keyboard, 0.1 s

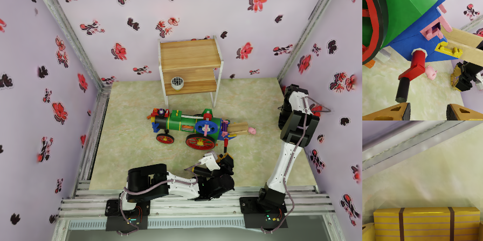R 564 948 563, 24 97 -10, -39 0 -92, 75. L 176 827 321, 37 20 91, 64 -76 -10, 31. Camera 961, -2 85 53, 100 2 0

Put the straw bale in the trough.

R> a3 r8 s4 k1 q1 x40 L> x1
